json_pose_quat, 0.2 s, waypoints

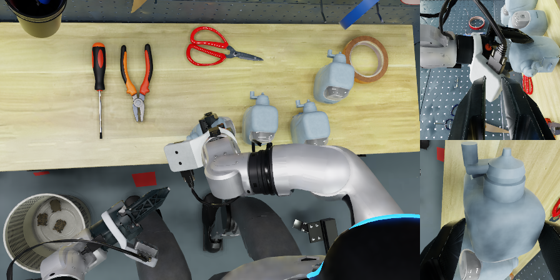R 239 47 79, 31 -11 -94, 90 35 26, 63. L 131 147 142, 59 -80 0, 0 0 -100, 14. Camera 148 202 876, 10 -18 -98, 0 -98 18
{"right": {"position": [0.239, 0.047, 0.079], "rotation": [0.161, 0.567, 0.806, 0.048], "gripper": 0.063}, "left": {"position": [0.131, 0.147, 0.142], "rotation": [0.221, -0.221, 0.671, -0.673], "gripper": 0.014}}

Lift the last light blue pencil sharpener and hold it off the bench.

{"right": {"position": [0.238, 0.050, 0.072], "rotation": [0.163, 0.594, 0.786, 0.047], "gripper": 0.023}, "left": {"rotation": [0.221, -0.221, 0.671, -0.672], "gripper": 0.015}}
